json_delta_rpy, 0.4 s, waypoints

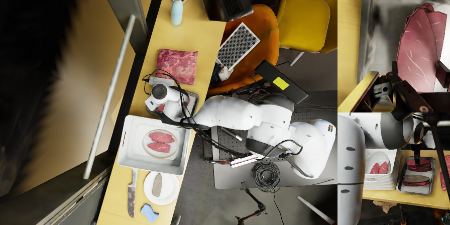R 645 -255 59, 0 0 -100, -99 15 0, 56. Camera 603 -141 1175, 0 -3 -100, -100 2 0

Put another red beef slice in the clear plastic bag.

{"arm": {"position": {"x": -1.6, "y": 2.4, "z": 31.1}, "rotation": {"roll": -0.2, "pitch": 0.0, "yaw": -3.5}, "grip": 0.39}}
